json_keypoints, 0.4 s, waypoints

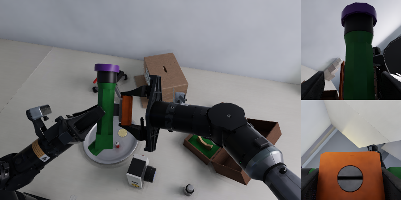R 244 54 301, 14 93 -33, -75 -12 -65, 66. L 223 116 303, 74 -63 26, -57 -36 74, 68. Camera 1 -67 688, 58 15 -80, 25 -97 0
{"right": {"points": [226.7, -57.9, 341.0, 276.1, 59.0, 329.2, 211.9, 48.8, 272.9]}, "left": {"points": [134.9, 191.5, 271.6, 198.3, 100.5, 335.1, 248.1, 132.3, 270.0]}}

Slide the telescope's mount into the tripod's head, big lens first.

{"right": {"points": [225.3, -58.7, 348.5, 259.4, 56.2, 325.5, 226.0, 51.4, 295.7]}, "left": {"points": [148.1, 180.4, 276.0, 211.3, 90.1, 340.5, 261.6, 121.8, 276.1]}}
